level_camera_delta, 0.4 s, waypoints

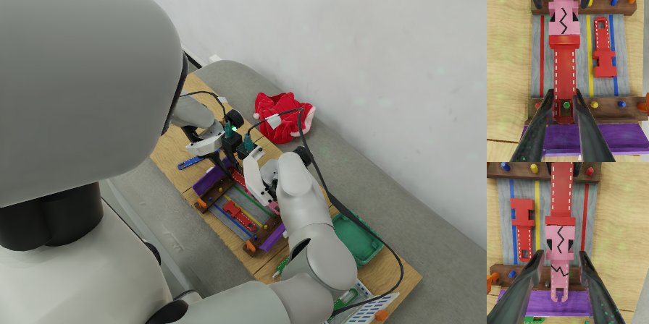R 37 640 348, -29 92 28, 66 -2 75, 33. L -22 655 399, 49 75 -45, -68 0 -73, 17. Camera 755, 0 84 55, 100 0 0

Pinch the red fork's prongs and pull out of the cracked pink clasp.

R496510502500500500467 L500500500501500500483
